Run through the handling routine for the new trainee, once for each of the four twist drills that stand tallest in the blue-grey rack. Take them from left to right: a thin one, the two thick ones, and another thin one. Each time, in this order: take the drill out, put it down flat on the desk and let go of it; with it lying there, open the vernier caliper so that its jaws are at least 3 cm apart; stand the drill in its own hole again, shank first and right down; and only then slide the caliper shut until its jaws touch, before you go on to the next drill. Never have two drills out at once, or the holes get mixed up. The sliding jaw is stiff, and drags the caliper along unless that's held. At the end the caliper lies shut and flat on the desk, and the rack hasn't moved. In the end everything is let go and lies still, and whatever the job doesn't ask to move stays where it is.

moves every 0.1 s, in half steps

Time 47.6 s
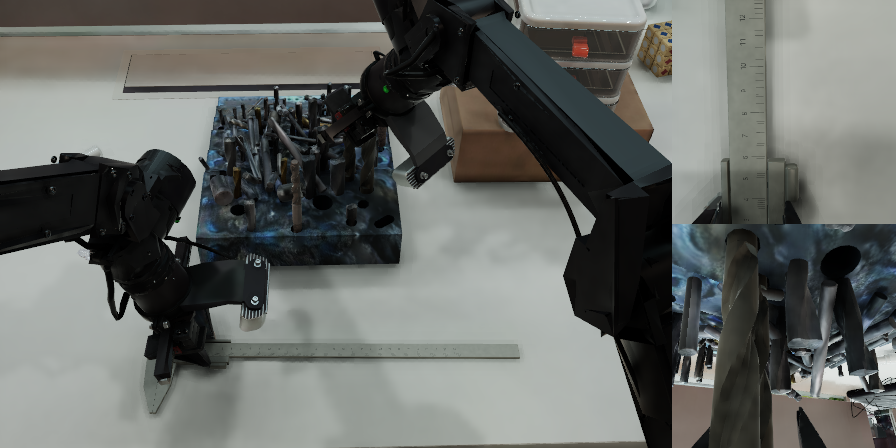C549 R501647415456579542432500427032 L465682361528596498501498400029

R496492502
R498494502
hold
hold
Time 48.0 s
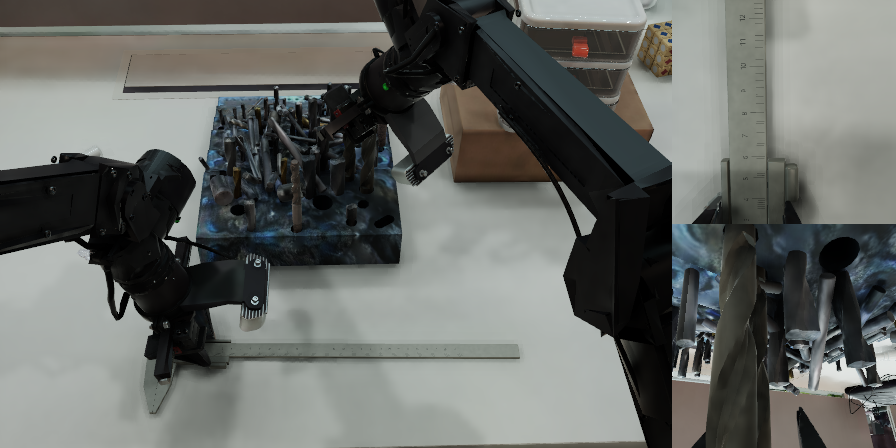C549 R501646415455579542432500427032 L465682361528596498501498400029

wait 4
R502502500500500500495
R504502502500500500495
R504502502500500500469
R504500502500500500471
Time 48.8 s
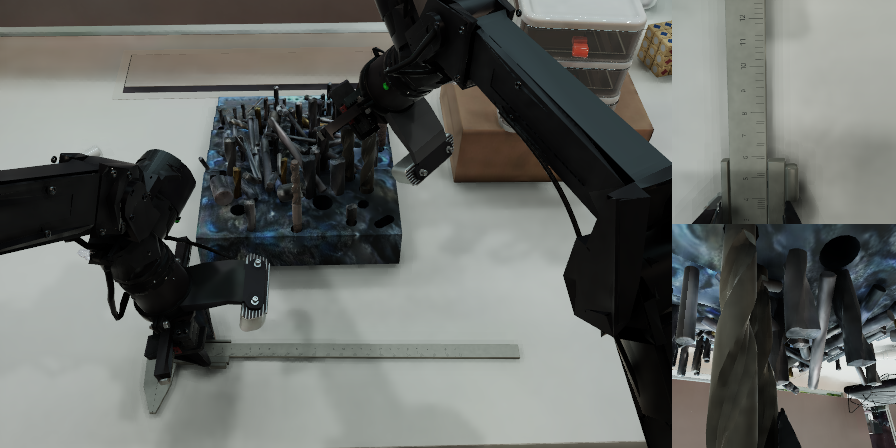C549 R501646415455578542432500426016 L465682361529596498501498400029

R504502502500502500485
R502502502500502500485
R502502502500502500485
R502490500
R502480498502500500490
R503462488512500501490
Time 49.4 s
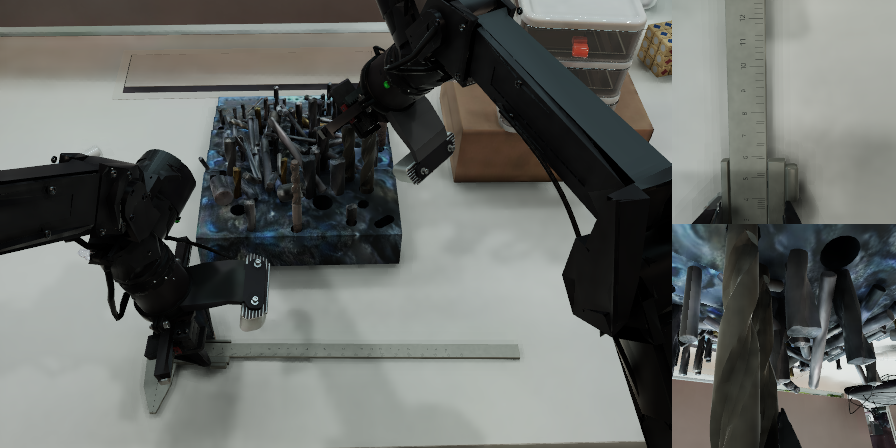C549 R502646415455579543432501427016 L465682361529596498501498400029

R501448478522502501490
R501424480522512503490
R499410486518522505490
R500416496514524507490
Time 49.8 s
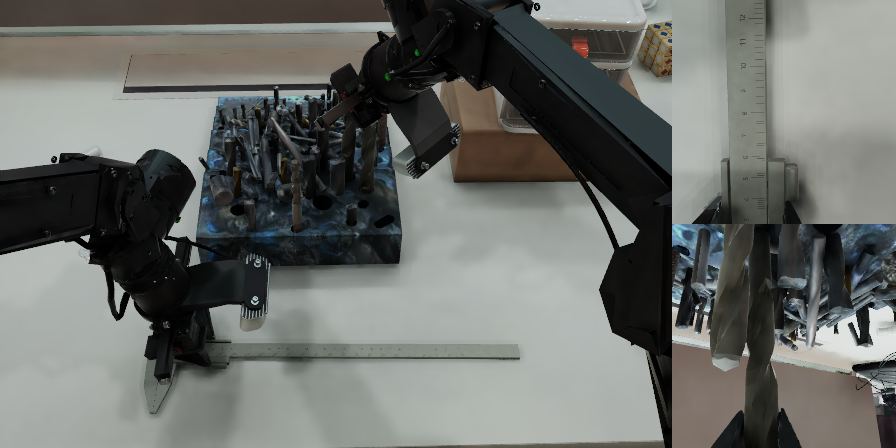C549 R502635411458573553427508432016 L465682361529596498501498400029

R504420500511524509490
R504420498511518511490
R510420499513516509490
R510430505516506501490
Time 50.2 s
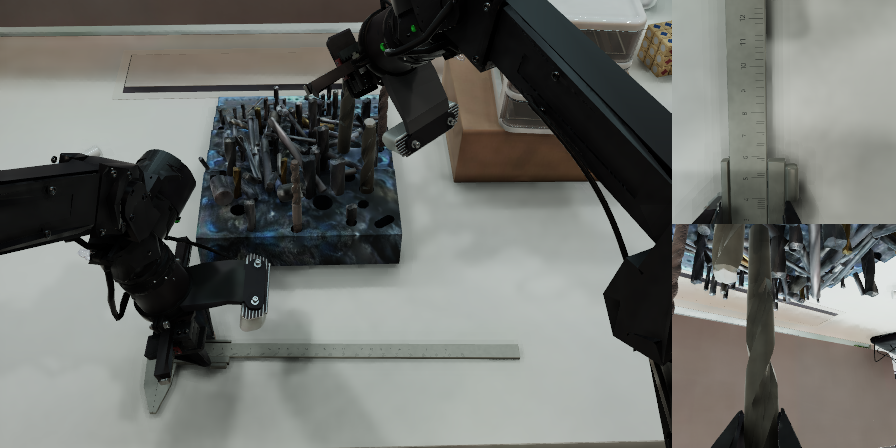C549 R502623411461569561421508440016 L465682361529596498501498400029

R509442509518498493490
R509460509519488483490
R511478509518484473490
R516492505516478467490
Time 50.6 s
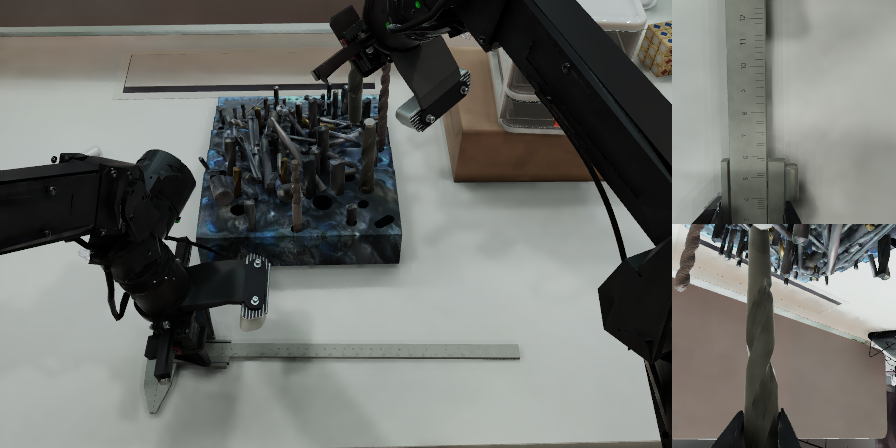C549 R503617412462567564428522434016 L465682361529596498501498400029

R520498499514476465490
R522504495514474463490
R523508491514474463490
R525512486514474463490
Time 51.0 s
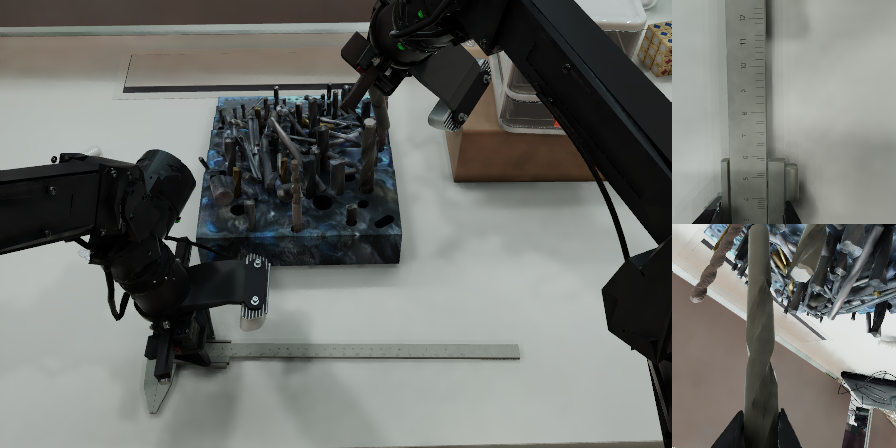C549 R507622409467573560448539424016 L465682361529596498501498400029

R525506484516474465490
R523504483518474465490
R521506481518474465490
R521510479516474465490
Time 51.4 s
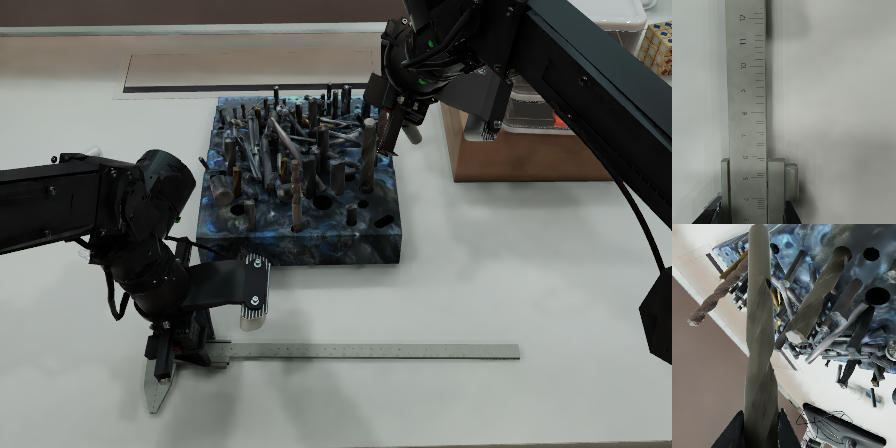C549 R512628404473577558472551419016 L465682361529596498501498400029

R521512479516474465490
R521514479516472465490
R519514477516472465490
R519514479518474465490
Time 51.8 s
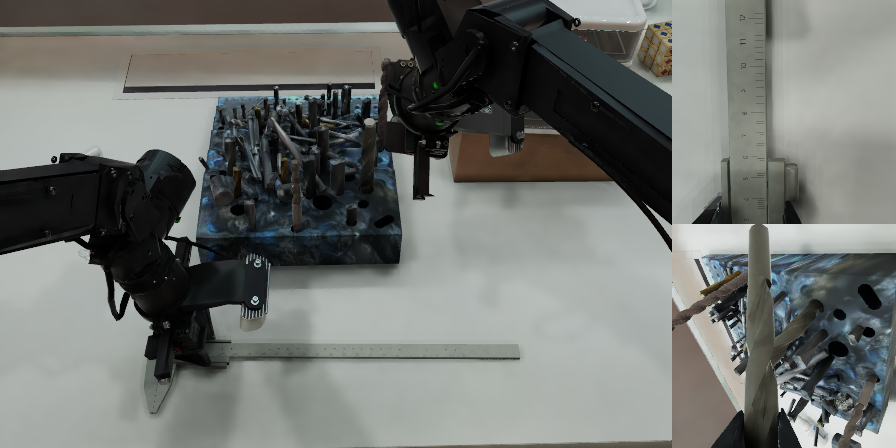C549 R515634397478580556499557418016 L465682361529596498501498400029

R521514481518474465490
R521516483518474465490
R521516483518474465490
R521518485520474465490
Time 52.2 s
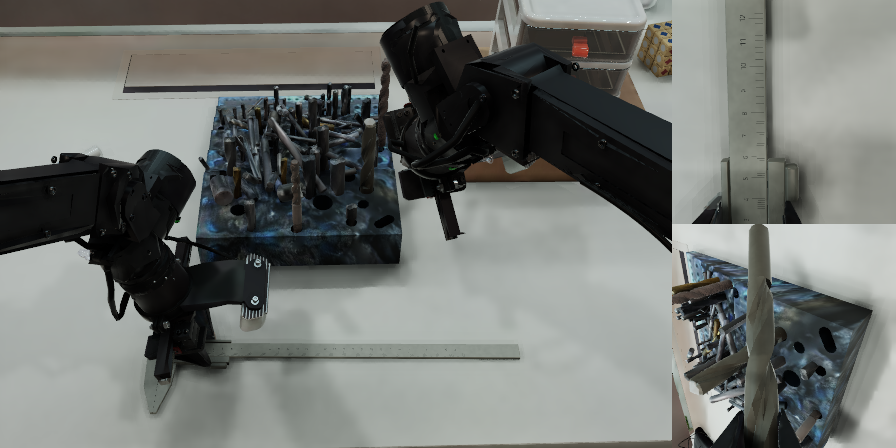C549 R518641391484581557527559424016 L465682361529596498501498400029

R523518487520474465490
R521518487520474465490
R521518489520474465490
R523518489520474465490
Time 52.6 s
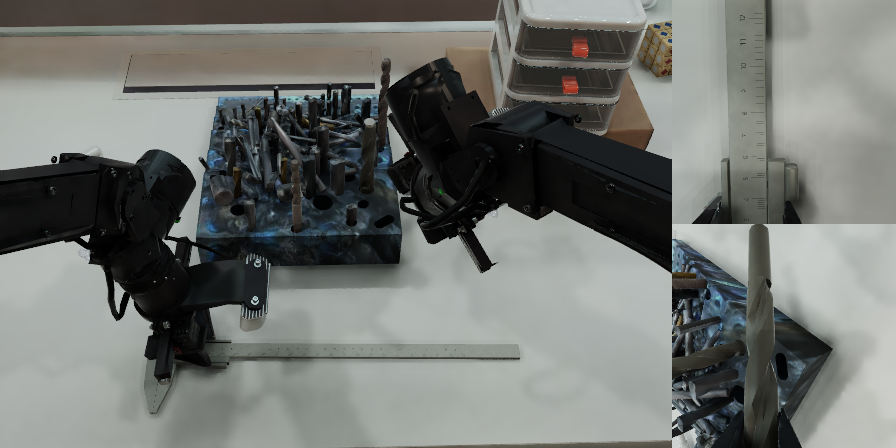C549 R522649386490580559553555435016 L465682361529596498501498400029

R523518489520474465490
R523520491520474463490
R522520493522474463490
R522522493522474465490
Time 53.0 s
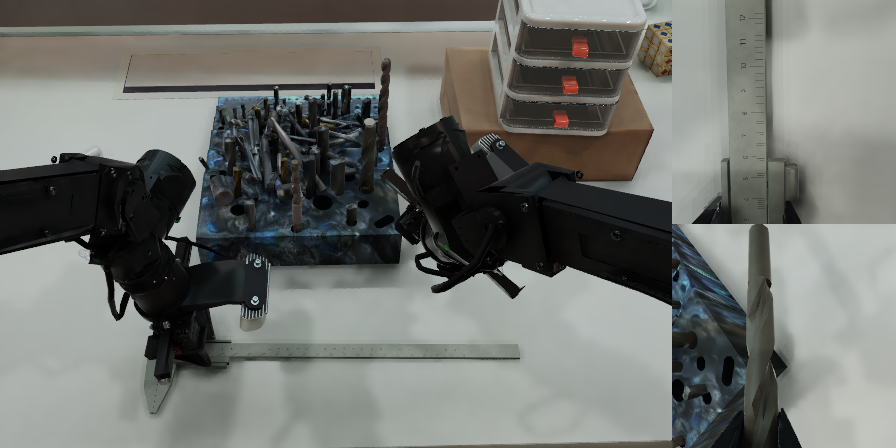C549 R526656382494578562572546449016 L465682361529596498501498400029

R520522493522474465490
R520522495522474465490
R520522495520476465490
R520522495520476465490
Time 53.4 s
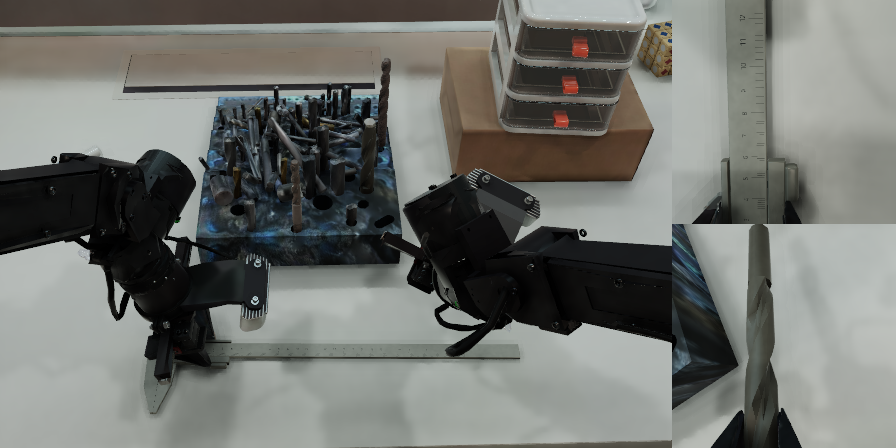C549 R530666377498574567590530470016 L465682361529596498501498400029

R520522497522476465490
R518522499522476465490
R516520499522476467490
R514520501520480471490
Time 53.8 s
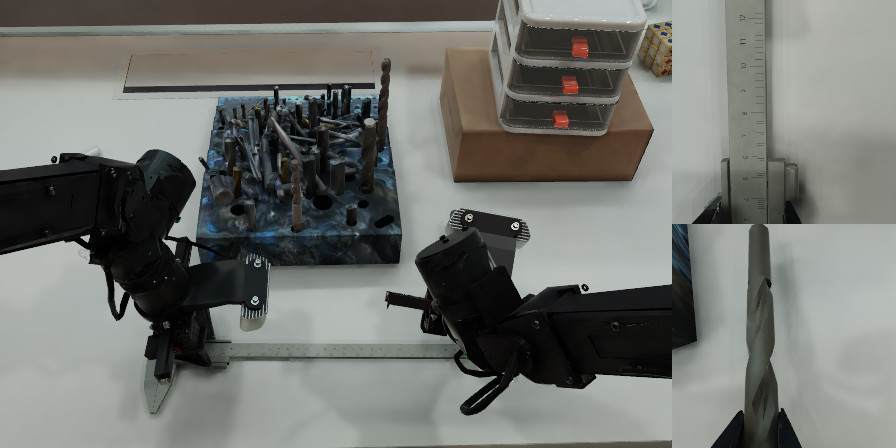C549 R533673374499569572599512489016 L465682361529596498501498400029

R512520503518484473490
R508508506515490483490
R507504508513494489490
R505504510513496491490
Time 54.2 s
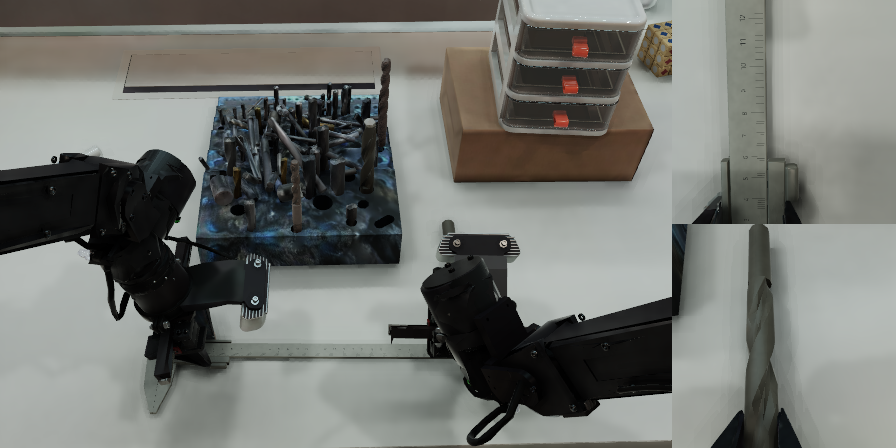C549 R534678373499566575600502500016 L465682361529596498501498400029

R507508508511498491490
R507502508510500493490
R506504506506502496490
R504508504
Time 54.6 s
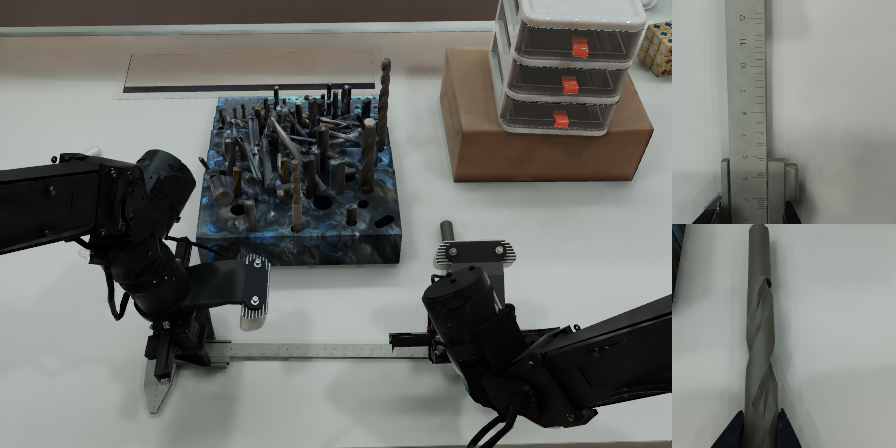C549 R534679374499564577600499501016 L465682361529596498501498400029

R504512502
R506516500
R506514498
R506510498
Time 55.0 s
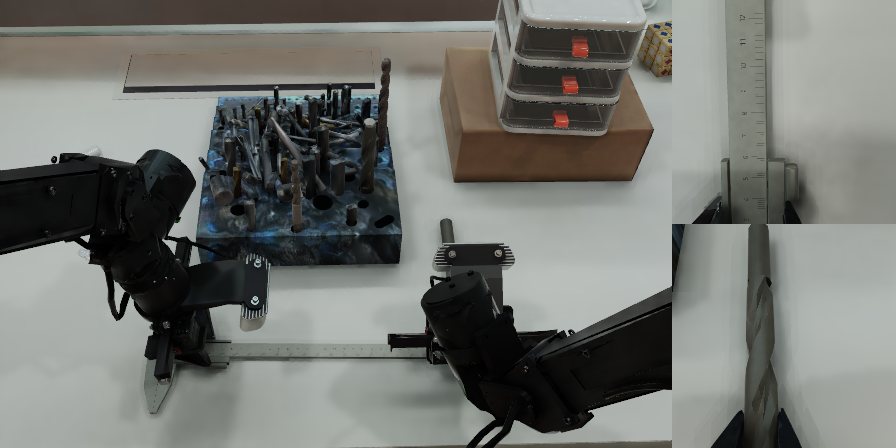C549 R534680374500562578600500501016 L465682361529596498501498400029

R506508496
R506508496
R506508496
R506508496
R506506496
R506506496
R504506496
R504504498
R504504498
R504504498
R504504498
R504504498
R504502498
R504502498500500498519
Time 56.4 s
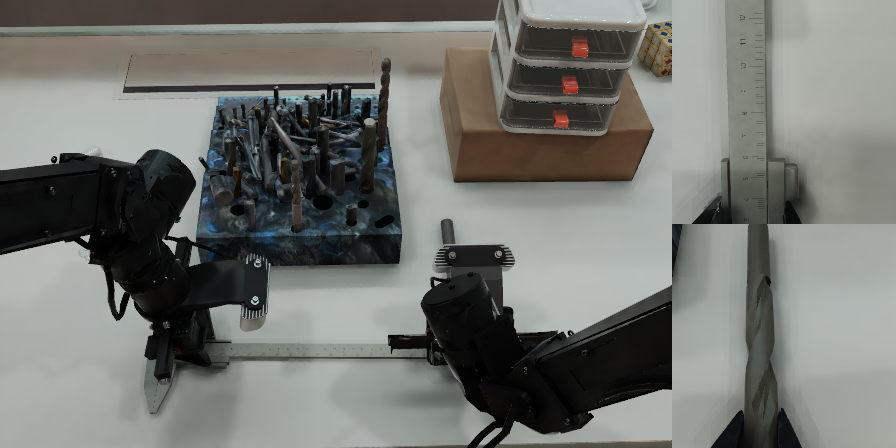C549 R534681374500562578600499500017 L465682361529596498501498400029

R504502498500500498519
R500492494500500500514
R489484487498496504500
R488478469498494504500
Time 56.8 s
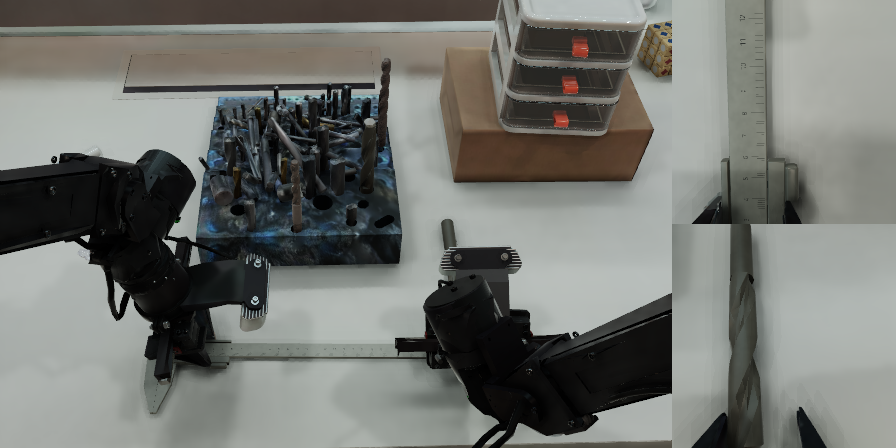C549 R537680372504564577600495499033 L465682361529596498501498400029

R486468461500496504500
R484474461504498506500
R486486463505500508500
R488504475505500508500
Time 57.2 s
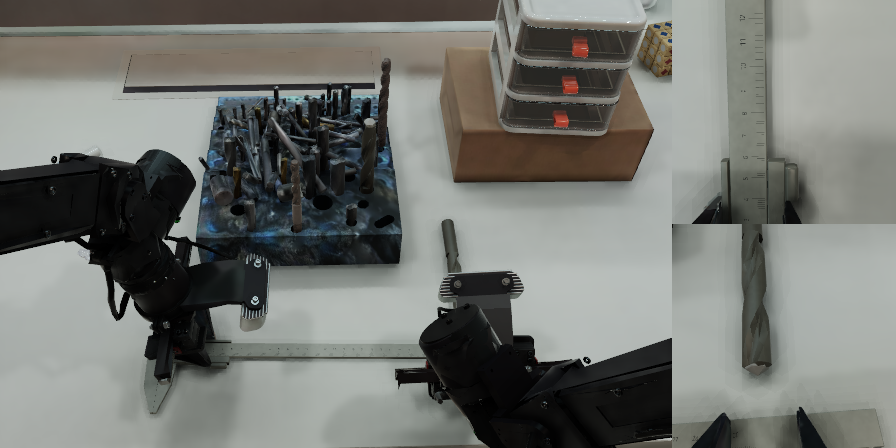C549 R536679363503564576600495501033 L465682361529596498501498400029

R487510491507500508500
R486514493503498508500
R487522487500496506500
R489520487496494504500 L500494500
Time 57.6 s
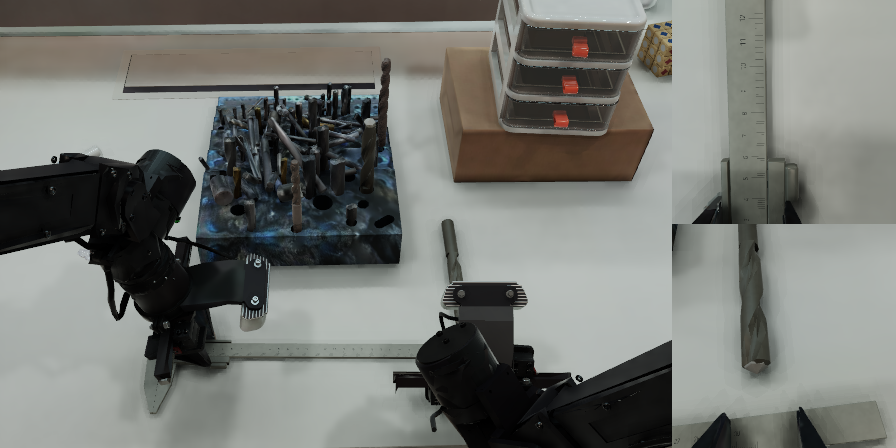C549 R536680363504559581600498496033 L465682361529596498501498400029

R489518487492492503500 L500488500
R489518487490492501500 L500490500
R489518487490492501500 L500492500
R491518487490492501500 L508492501
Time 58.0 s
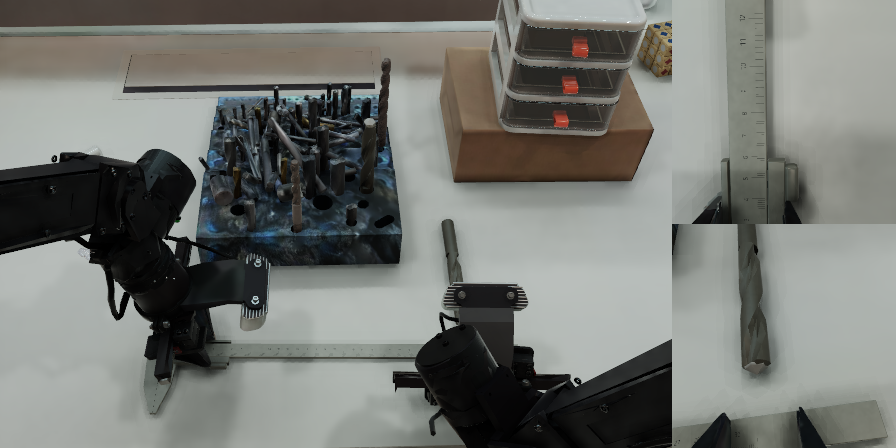C549 R536680363504558581600498496033 L465681361528596498501497400029

R491518487490492501500 L516492501
R491520487490490501500 L532492502
R493520486488490501500 L540494501
R491520487488490499500 L532496502
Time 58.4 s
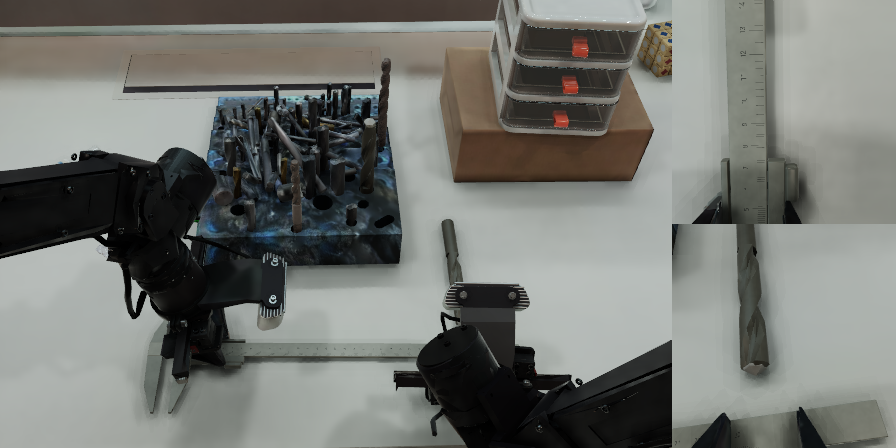C549 R536680363504558581600499496033 L469681361528596498501497400029

R491520485488490499500 L526496502
R491518487488490499500 L526496502
R491520485488490499500 L528494504
R491520485490490501500 L524494504
